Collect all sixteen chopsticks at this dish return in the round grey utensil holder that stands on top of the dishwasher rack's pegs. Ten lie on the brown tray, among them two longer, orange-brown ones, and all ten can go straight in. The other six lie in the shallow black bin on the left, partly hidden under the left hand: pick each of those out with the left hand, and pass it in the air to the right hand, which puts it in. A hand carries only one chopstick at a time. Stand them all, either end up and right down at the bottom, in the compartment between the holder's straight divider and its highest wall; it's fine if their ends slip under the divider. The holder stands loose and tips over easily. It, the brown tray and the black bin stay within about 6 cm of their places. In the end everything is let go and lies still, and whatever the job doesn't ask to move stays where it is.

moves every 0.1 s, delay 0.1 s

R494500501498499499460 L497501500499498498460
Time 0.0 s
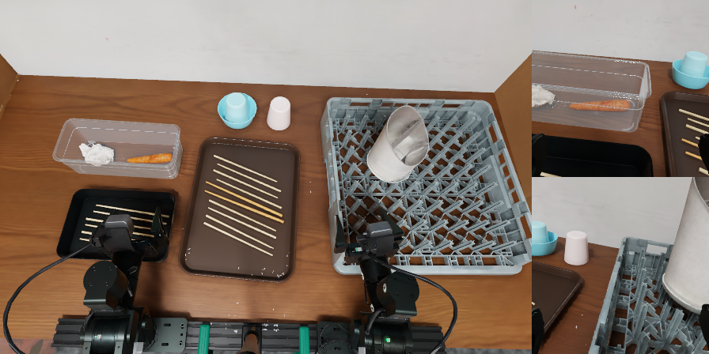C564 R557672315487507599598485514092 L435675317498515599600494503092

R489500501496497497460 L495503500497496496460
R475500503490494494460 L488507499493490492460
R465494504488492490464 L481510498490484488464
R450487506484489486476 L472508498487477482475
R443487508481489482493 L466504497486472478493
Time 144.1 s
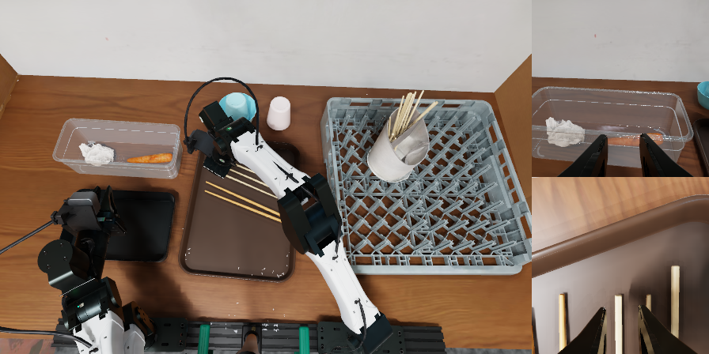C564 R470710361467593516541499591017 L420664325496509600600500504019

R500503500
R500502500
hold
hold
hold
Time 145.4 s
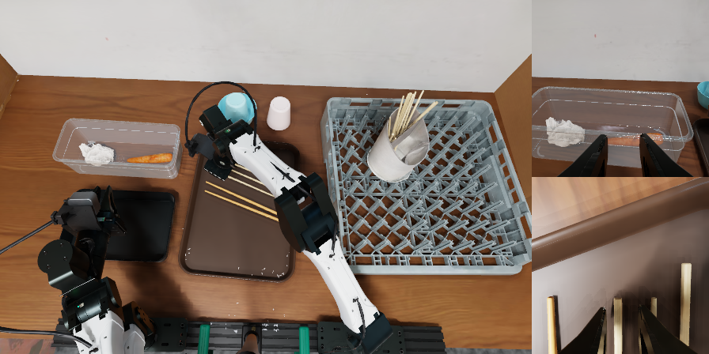C564 R471715361470594514541500591017 L420664325496509600600500504019

R501511497
R500508498
R501508497
R501508497
R501508497
R501508497
R501508497
R501508497
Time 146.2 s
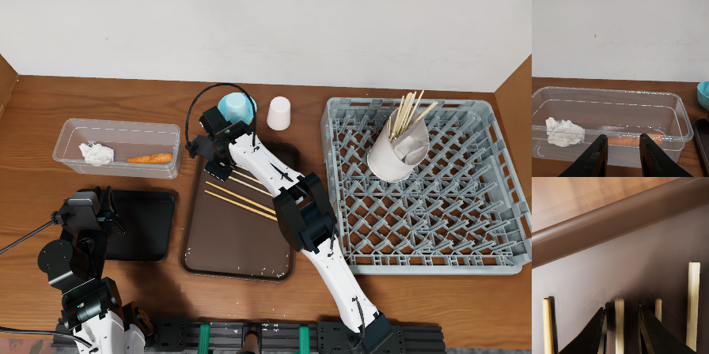C564 R471717361470595513541501591017 L420664325496509600600500504019

R502508496
R502508496498499499482
R502508496498499499482
R503507497
R504507498
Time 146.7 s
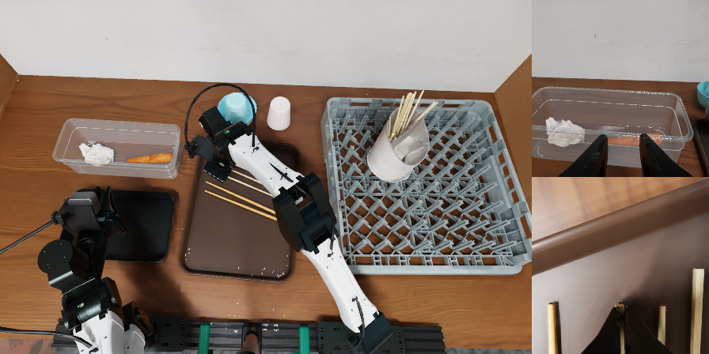C564 R470717361469594512540501591003 L420664325496509600600500504019

R504507498
R504507498
R503501499500500499498
R503495499501500500498
R501477502503500502498
R499460504506500504498
R505434506510502508498
R511408509515503512498
R521386512520505517498
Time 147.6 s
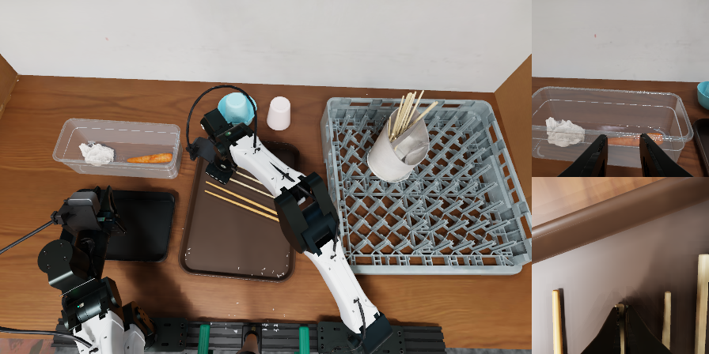C564 R472715359469594513541501591003 L420664325496509600600500504019

R532372515523507521498
R543375512522509521498
R545384508520509520498
R543392502518507520498
R542394500517507521498
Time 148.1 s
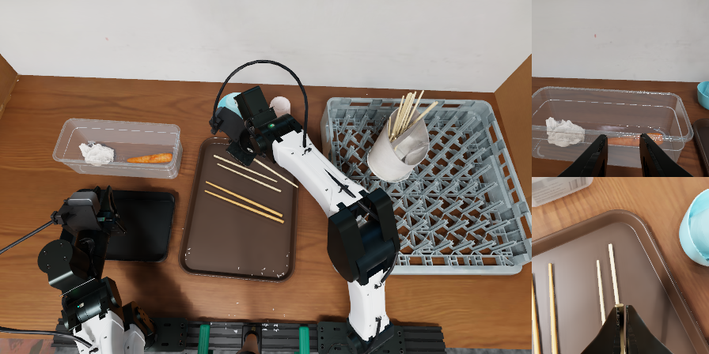C564 R487680363456581539551487585003 L420664325496509600600500504019

R543393499517507521498
R543390497518507521498
R543390495519506521498
R543391493519506522498
R544393491519505521498
